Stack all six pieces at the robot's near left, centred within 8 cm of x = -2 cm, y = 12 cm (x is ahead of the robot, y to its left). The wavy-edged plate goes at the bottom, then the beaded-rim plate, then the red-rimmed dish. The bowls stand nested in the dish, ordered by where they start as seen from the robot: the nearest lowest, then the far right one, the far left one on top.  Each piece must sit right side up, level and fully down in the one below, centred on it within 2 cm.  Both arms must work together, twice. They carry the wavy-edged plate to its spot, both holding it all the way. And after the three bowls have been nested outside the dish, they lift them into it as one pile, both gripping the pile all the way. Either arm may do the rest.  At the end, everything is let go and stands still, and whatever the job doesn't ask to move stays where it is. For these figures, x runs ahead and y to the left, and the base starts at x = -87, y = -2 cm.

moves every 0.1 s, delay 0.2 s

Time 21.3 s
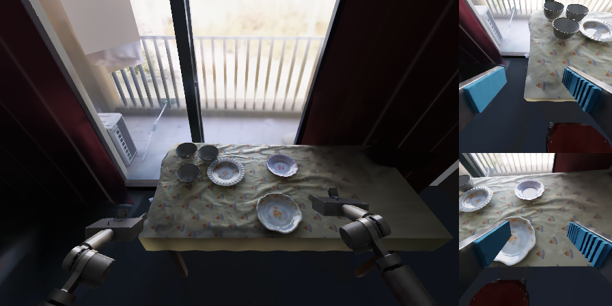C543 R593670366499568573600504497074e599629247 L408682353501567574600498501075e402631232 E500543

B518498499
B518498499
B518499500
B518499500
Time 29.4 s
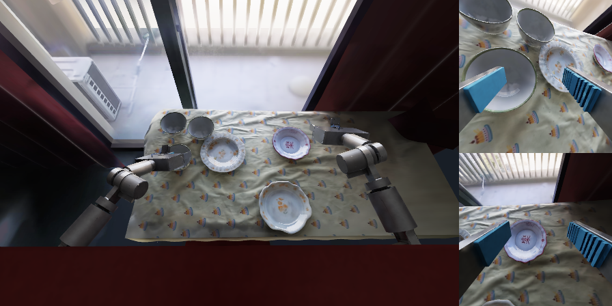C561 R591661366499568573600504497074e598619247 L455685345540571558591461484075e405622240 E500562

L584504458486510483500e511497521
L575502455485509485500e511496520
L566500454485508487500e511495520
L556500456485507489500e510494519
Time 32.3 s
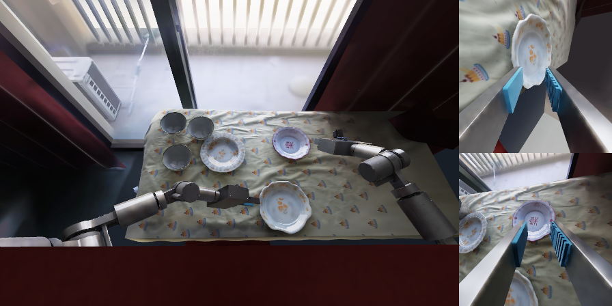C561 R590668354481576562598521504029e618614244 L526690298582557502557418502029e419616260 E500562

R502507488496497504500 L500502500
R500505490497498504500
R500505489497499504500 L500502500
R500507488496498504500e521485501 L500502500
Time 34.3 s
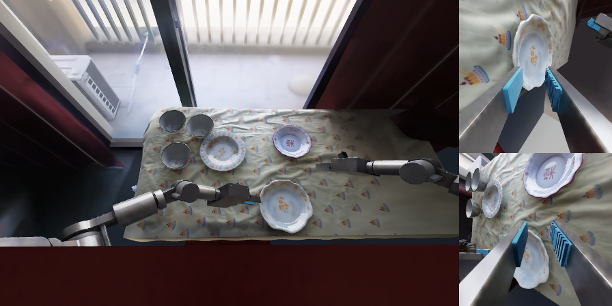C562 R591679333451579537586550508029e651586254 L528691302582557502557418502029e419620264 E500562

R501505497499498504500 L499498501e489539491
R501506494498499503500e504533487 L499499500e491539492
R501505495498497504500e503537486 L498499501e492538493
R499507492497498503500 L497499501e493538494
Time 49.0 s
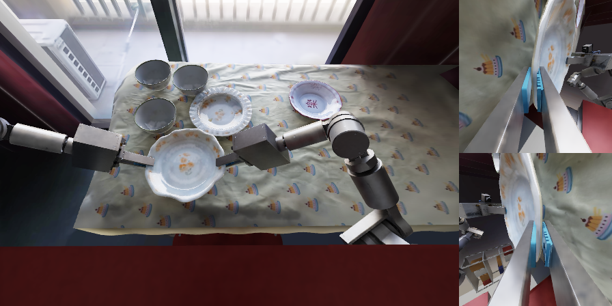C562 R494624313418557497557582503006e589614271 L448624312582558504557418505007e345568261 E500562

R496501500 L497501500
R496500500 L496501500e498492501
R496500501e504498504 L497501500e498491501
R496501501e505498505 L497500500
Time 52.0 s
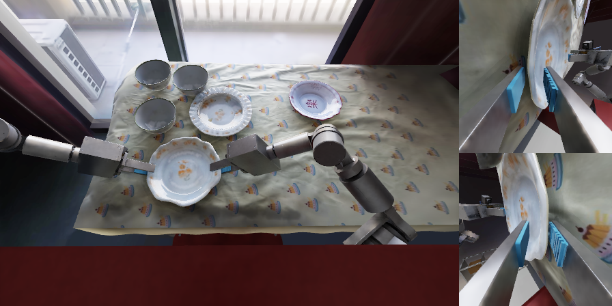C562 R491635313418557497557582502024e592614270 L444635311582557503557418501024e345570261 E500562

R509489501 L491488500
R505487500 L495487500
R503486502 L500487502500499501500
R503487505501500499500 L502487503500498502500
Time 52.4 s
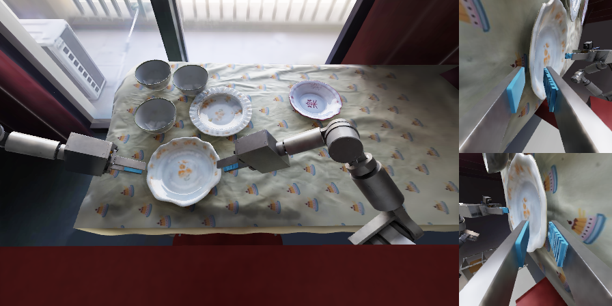C562 R496630313418557497557582502024e595614271 L439631310582557503557418502024e343565259 E500562

R505487509502500497500 L506487507500497504500
R507488514503500496500 L509489511500495505500
R510483523505501493500 L515485518501493508500
R514478530506501491500 L520480522500491510500
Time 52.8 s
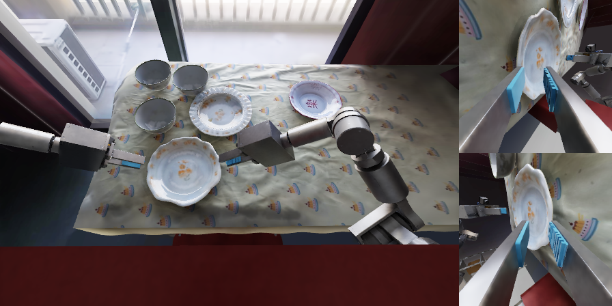C562 R498624316420560498560580504024e595610276 L441625313579561506560420505024e342561261 E500562

R511484524505501493500 L515484518501494508500
R506491515503501496500 L509491511502497505500
R505494511503500497500 L507493509501497504500
R506493511503500496500 L507493509500497504500e509515510
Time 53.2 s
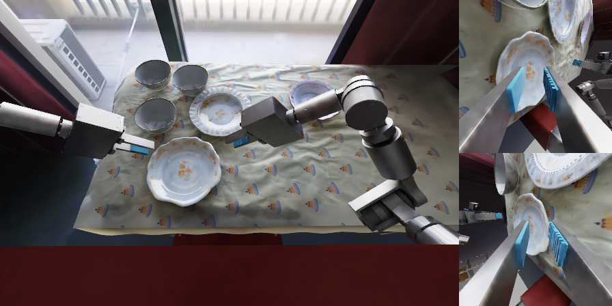C562 R502617326426567504568573508024e595603287 L448618320571569514568428513024e345560268 E500562

R506493512503501496500 L507493509500496504500e511518510
R505494511503501497500 L507494508500496504500
R505495510502500497500 L507494507500497503500
R505497510502500497527 L507495508500497503500
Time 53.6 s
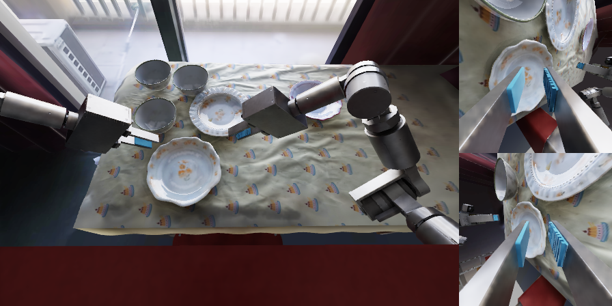C562 R504614331430571507571569510025e594599291 L451615324565574517571432517024e349564273 E500562

R505498510502501497527 L508496510500496504500e516514516
R505499510502501497507 L509495510500496505500e520516518
R505499511502500497500e493497503 L509496510500496505500
R505499510502500497500e492497503 L509496510500496504500
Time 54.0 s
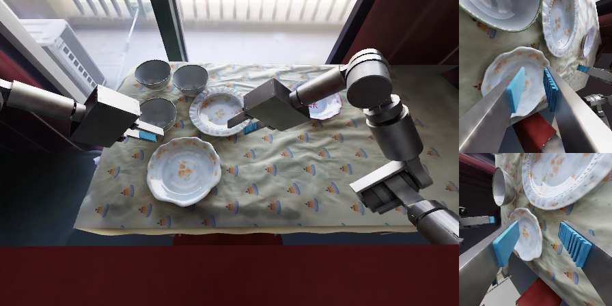C562 R506613335433574510574566511051e594596294 L454613328560577520574437522024e354567279 E500562

R504500510502501497500 L509497510500496504500
R505502512503501496500 L509499510500496505500e524512517
R506503513503500496500 L509499511500496505500e527515516
R506502511503500497500 L509499509500496504500
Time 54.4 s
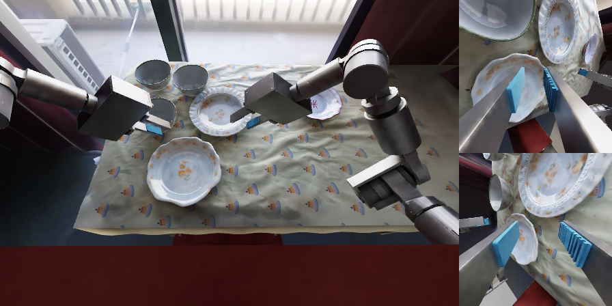C562 R508613340437577512578562513052e592594295 L458611332553581524577442526024e362569286 E500562

R505503511502501497500 L508501509500496504500
R505504512502501496500e493498502 L509502510500496505500
R506504512503500496500e493499501 L510501510500496505500e529512512
R505503510502500497500 L508501509500496504500e528516509
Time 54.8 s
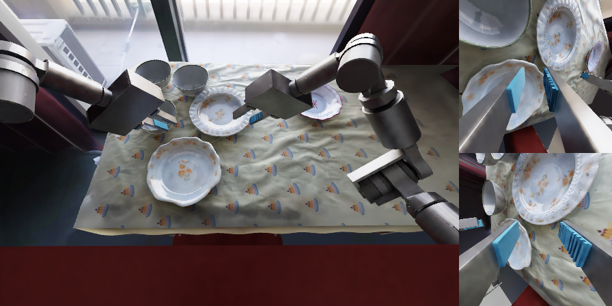C562 R511615345442580515581557514052e591591297 L461612336546585526579447532024e372573293 E500562

R505503510502501497500 L509502509500496503500
R505504512503501497500 L509502510500495504500
R506504512503500496500 L509502510500495505500e529507509
R505503510502500497500 L508502509500496505500e529511506
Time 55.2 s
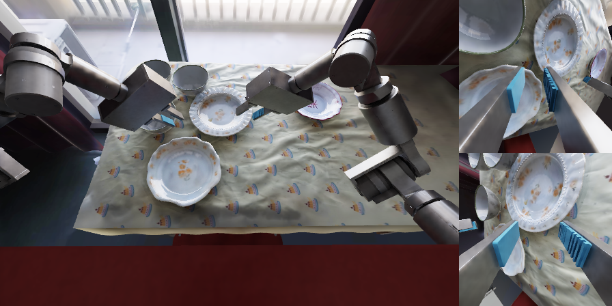C562 R513616350446582518584552516052e590590298 L465613340539588529580452537024e383576298 E500562

R505503511502501497500 L508502508499496504500
R506504512503501496500e493499501 L509502509500496504500
R505504512503500496500e493500500 L509501510500496504500e528505504
R504504510502500497500 L508502508500496504500e529508502
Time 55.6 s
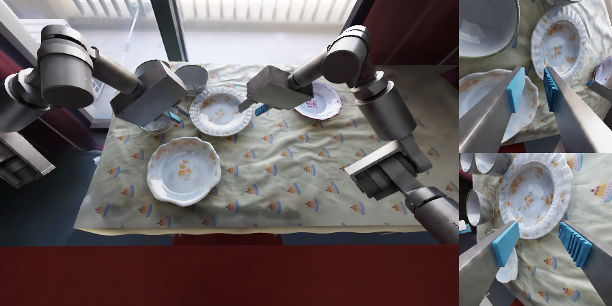C562 R515618355450584522587547517052e589588299 L468614345531590530580458543024e394577301 E500562

R505503510502501498500 L507503506500497503527
R505503509502501498500 L505504505500498502527
R504502508502500497500 L503504505500498502507e517507498
R503502507502500497500 L503503504500498502500e519509497
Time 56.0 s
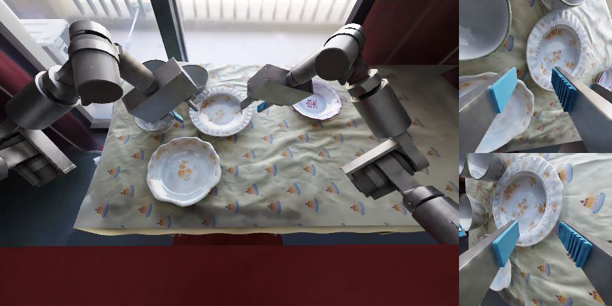C562 R517620359454585524589543518052e587588300 L471615348524592531580463546048e403579302 E500562

R503502507 L504503503499497502500
R503502506501500499500 L503503503
R502501504 L502502503
R502501504501500499500e495502499 L501503502500499501500e510509496
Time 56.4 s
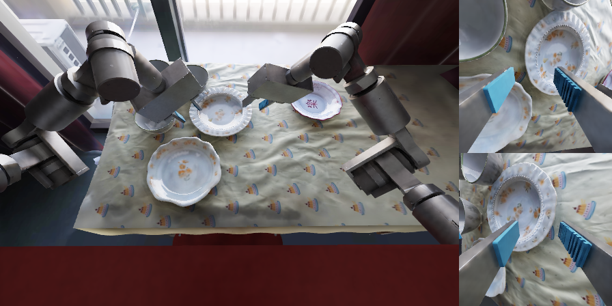C562 R519621362457586526590539519052e587586300 L473617349521593531580465549052e409581302 E500562

R502502505501501498500e494502499 L500503501e511511495
R501501504 L500504500
R502501503501500499500 L500504500
R502501503 L500503501
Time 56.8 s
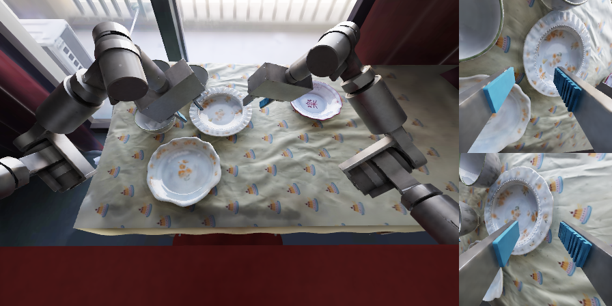C562 R519621364459587527591537519052e586586300 L473617350520593532580466549052e412582301 E500562

R502501504501500499500 L500503501
R501501504 L500503501e506507496
R501501503501500499500 L500503501e508507496
R502501503502500499500 L501504500
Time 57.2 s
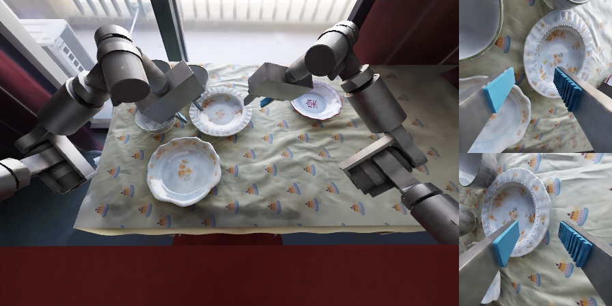C562 R520622365460587528591536519052e585586300 L473619351520593532580466549052e412583301 E500562

R502501504 L500504500500499501500
R502501504501500499500 L500503500
R502501503501501498500 L500503501
R501501503 L500503501
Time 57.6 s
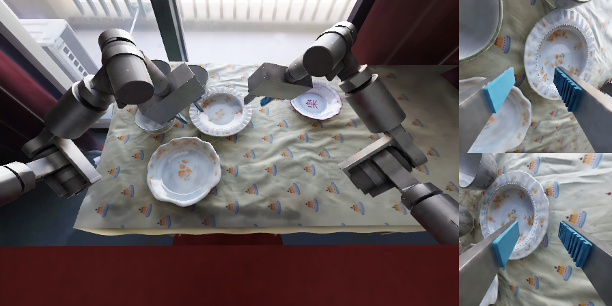C562 R520622367461587529592535520052e585586301 L473620351519593532580467550052e414585300 E500562

R501501502
hold
hold
hold
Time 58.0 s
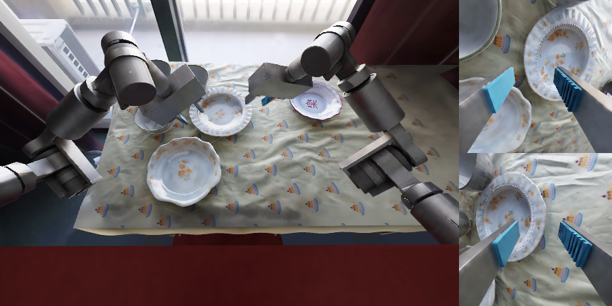C562 R521623368462588530592533519052e585585301 L473621351519593532580467550052e414586299 E500562

hold
R498506502 L499506502
R495511504 L499512503
R495511503 L499512503
R496510503 L500512504500499500500
R496512504 L500513504
R495512504500499500500 L500514504
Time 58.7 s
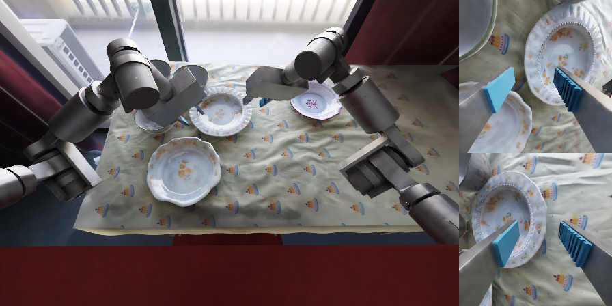C562 R519626369462587531592533519052e584586300 L473625352519593532580467551052e413587298 E500562

R496507502 L500508502e505507495
R497507502 L500508502e507507495
R496511503 L502512503
R496509502 L502509503
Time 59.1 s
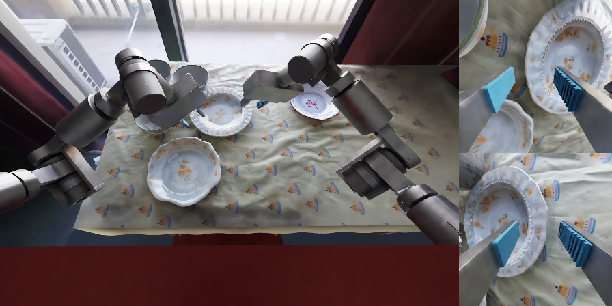C562 R518630371462588530592533520052e582586300 L473630354518593532580467551052e414590297 E500562

R496507502 L501508503
R497508503 L501509503
R497507503 L502508502
R497507502 L502507502
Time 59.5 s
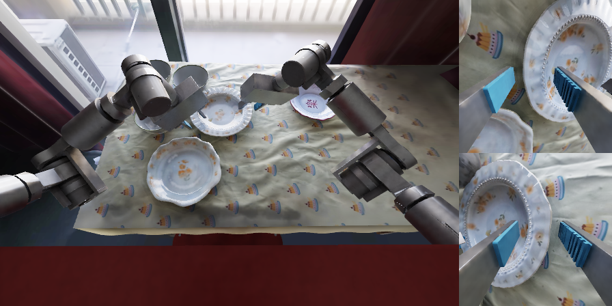C562 R516634372462588530592533520052e581586299 L474634355518593532579467551052e414591296 E500562

R498504501500500500460 L501504501500500500460
R499501500500500500460 L500501501500500500460
R500500500500500500472 L500501500500500500471
R500500500500499499475 L500501500500500501476
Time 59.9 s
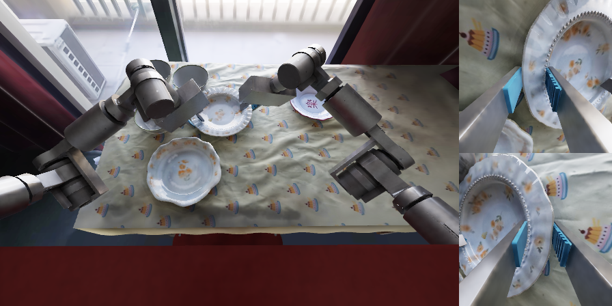C562 R515636373462587530592533519027e580586299 L474636356518593532579466551027e415592295 E500562

R500500500500499499475 L499500500500500501476
R500500500501499500475 L500500500500500500476
R502496497 L502497498
R504492495 L504492495
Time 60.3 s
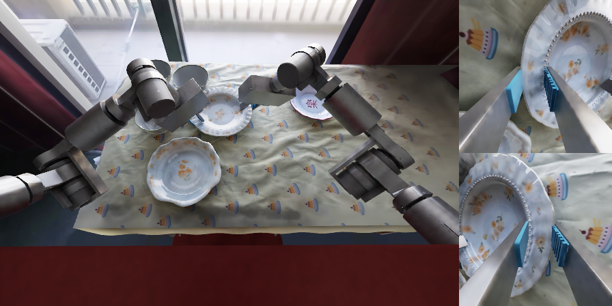C562 R515636373462587530592533519026e580586299 L475636356518593532579466552025e415592296 E500562

R506492494 L506491493
R508492492 L507492492
R507492493 L506493493
R505494495 L505493495
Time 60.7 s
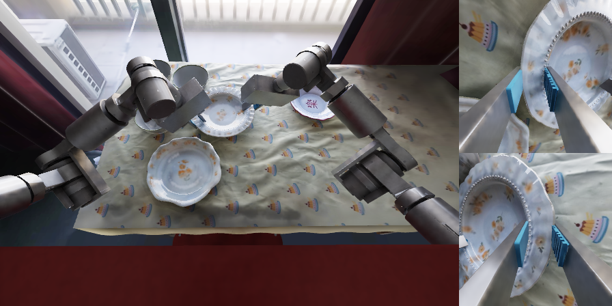C562 R517634370462588530592533519026e582587299 L477633353518593532578467552025e417591296 E500562

R503492498 L503492497
R502491499 L501491499
R500494500 L500494500
hold
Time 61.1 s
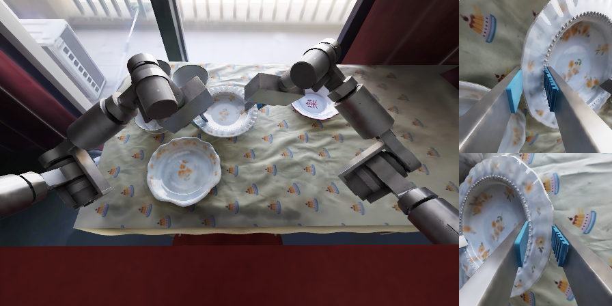C562 R519630368462588530592533519026e584588299 L478630351518593532578467552025e418591296 E500562

hold
hold
R500494499 L499494499
R499487498 L499487498
R496486494 L496487494
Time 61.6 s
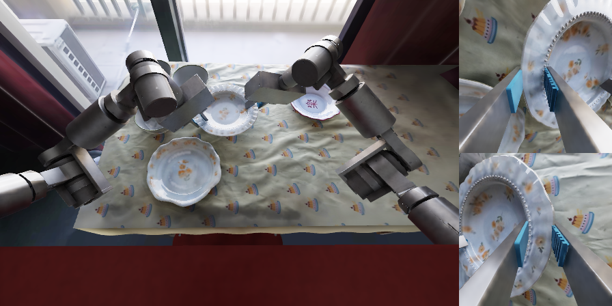C562 R519629368462587530592533519026e584587299 L479628351518593532578467552025e419590297 E500562

R494488490 L494489490
R490485482 L489485482
R485481475 L485481476
R487487481 L488487481
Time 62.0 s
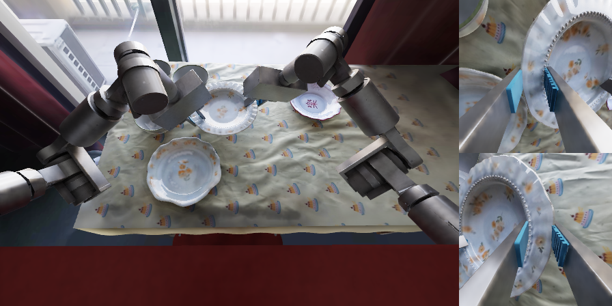C562 R517623364462587530592533519026e583586300 L476622348518593532578467552025e418589297 E500562

R492494488 L492494488
R494495489 L493496489
R494496489 L493496489
R493496489 L493496489
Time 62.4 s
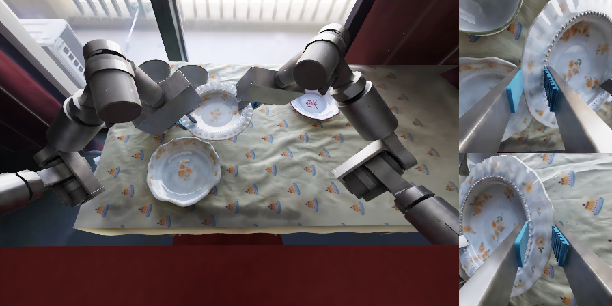C562 R512617357462587530592534519025e581587299 L472617340518593532578466552025e416590297 E500562

R495497491 L494497491
R495499490 L494499491
R493500488 L493499490
R493500488 L493499489
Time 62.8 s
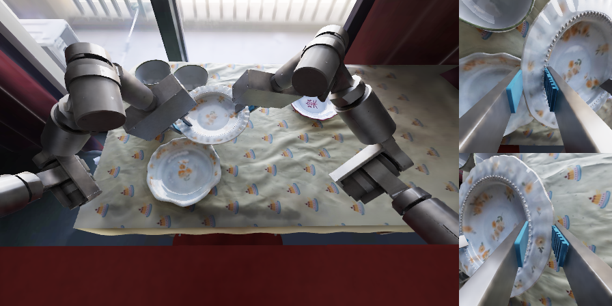C562 R510615352462587530592534519025e579587299 L469615336518593532578466552025e415591296 E500562

R494499490 L494500490
R494501490 L493502490
R494503489 L493502489
R493503488e500501499 L493502488
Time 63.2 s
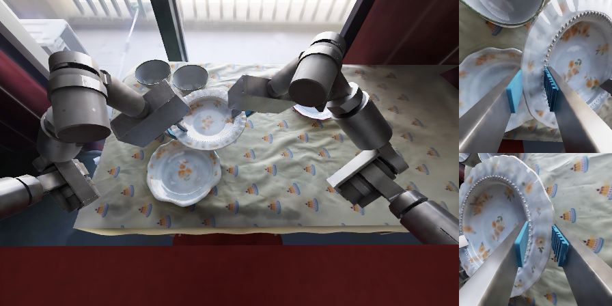C562 R507615348462587530592534519025e578588297 L467615331518593532578466552025e414593295 E500562

R494502490e501499501 L493503490
R494502490 L493503490
R493503488 L493503489e501508494
R494503488 L493503489
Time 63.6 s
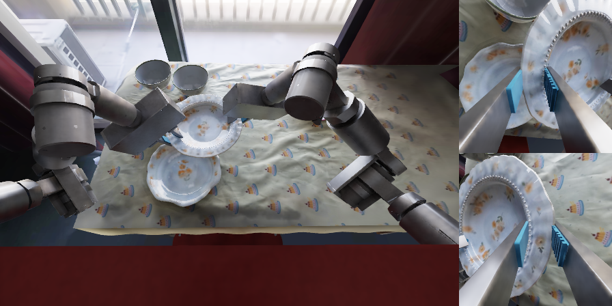C562 R504616343462587530592534519025e577589296 L464616326518593532578466552025e413595292 E500562

R495503490 L494503490
R494501490 L493501489
R493501488e503491496 L492501487e603521418
R493501487e504489497 L493501485e583507430
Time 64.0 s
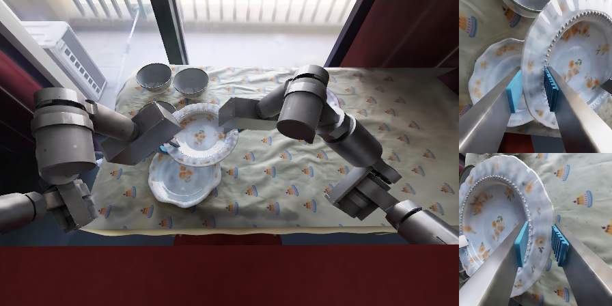C562 R496623335462587531592534518025e571595290 L455623319518593532579467551025e410604282 E500562

R494501489 L492505482496497500490e546493445
R497499494 L495501490499498498490
R496499494 L496500493500499500490
R497499494 L496499493501500499490
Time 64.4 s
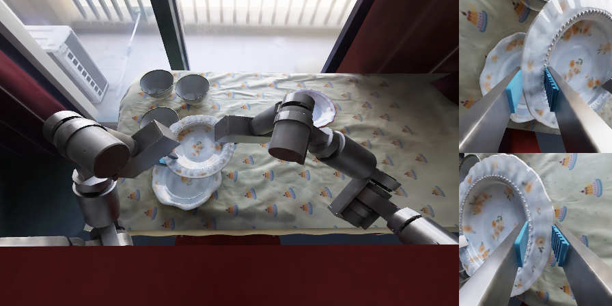C562 R496635330463587531593534517025e574602285 L455635314518593531580468550025e435617259 E500562

R496500493e507481495 L495500493499499500490
R496499494e507479497 L495499494501499499490
R497500493 L495499492e503480469
R496500491 L494500490
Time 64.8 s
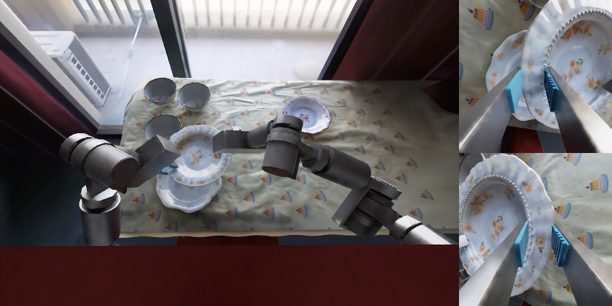C562 R495646324463587532593534516025e577606277 L454646309518593531581468550025e435621244 E500562

R494500489 L493500488
R493501488 L492500488
R494501488 L492500488
R495500490e501480494 L493500489
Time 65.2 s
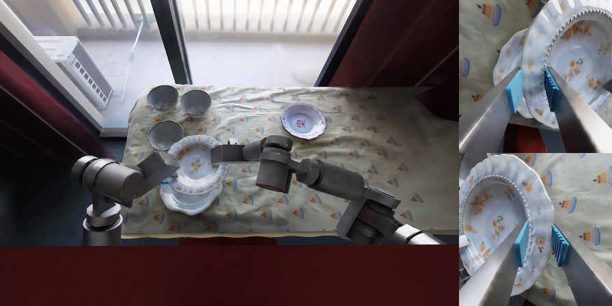C562 R494650326462587531593534517025e580603279 L454650310518593532580468550025e437617236 E500562

R497499494e502484500 L496499493
R497499495 L496499494
R496501493 L495501494e472495492
R495500492 L495500492e464497494
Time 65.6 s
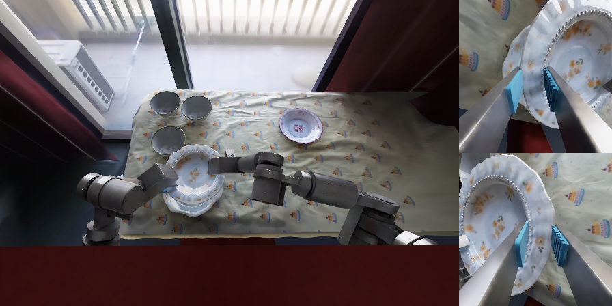C563 R491661318462587531592534518025e579607273 L451661301518593532579467551025e435619221 E500562

R496500493 L495500493
R497500494 L496500495
R497500495 L496500495e477497498
R498500497e501492504 L497500497e474500503
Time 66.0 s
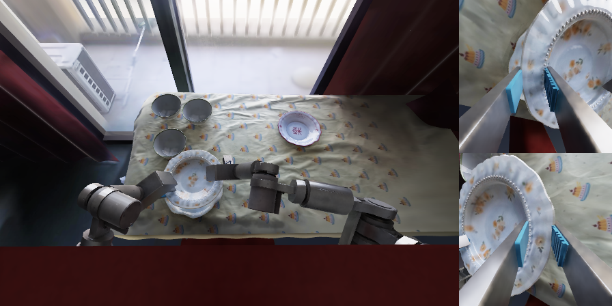C561 R494665319462587531593534517025e582608273 L453665304518593532580467550025e429621223 E500562

R499501497e501495505 L497500498
R499502497 L498501498
R498502497 L498502497
R498501497 L497502497e483500501
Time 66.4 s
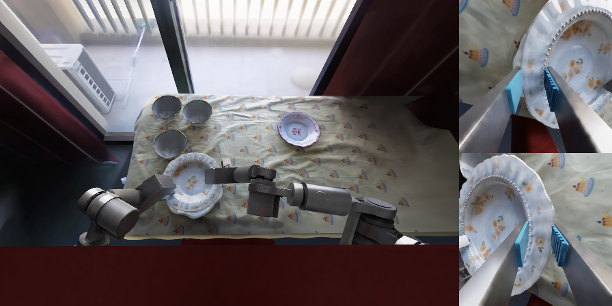C561 R493667318462587531593534517025e582608274 L452668302518593531580467550025e422622222 E500562

R499501497 L497501497e475499502
R499501497 L498501498
R499502498 L498502499
R500503499e501495505 L499503499
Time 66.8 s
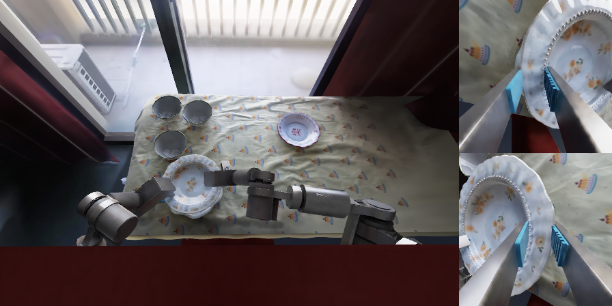C562 R490666311462587531592534517025e580606267 L449666295518593532580467550025e416620215 E500562

R499503500e501495506 L499503499e489499502
R500503500 L499502500e487500504
R500503499 L499503500
R500503500 L499503500
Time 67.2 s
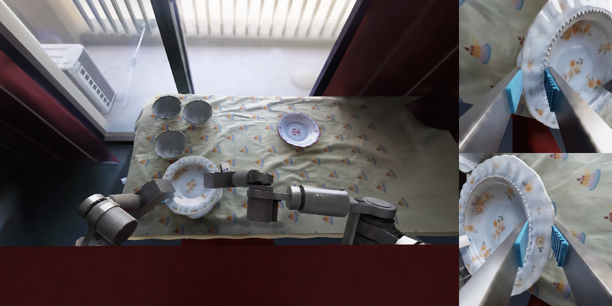C562 R490667310462587531592534517025e580605268 L449668294518593532580467550025e414620214 E500562

R499503499 L499503500
R500502499
hold
hold
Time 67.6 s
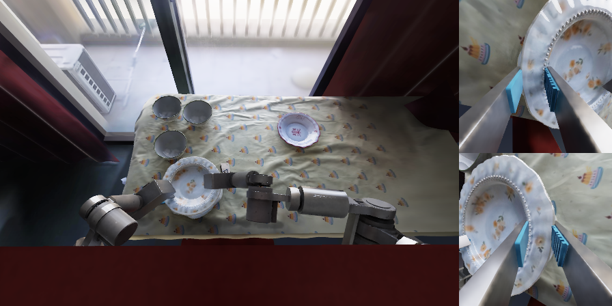C562 R489669310462587531592534517025e580606268 L449669294518593532580467550025e412620214 E500562

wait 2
R499506500 L501505500
R499512501 L502511500499501499490
R499510500 L501509499
R500507500 L500507500
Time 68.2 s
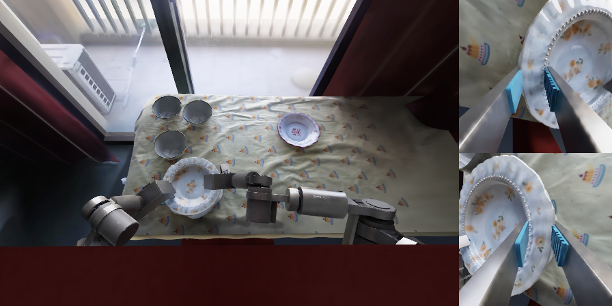C562 R489671310462587531592534517025e580606268 L449671294518593531580467550025e411620214 E500562

R500507500 L501508500
R500507500 L501507499
R500506500 L500506499
R500502500500500500514 L500503500500500500514
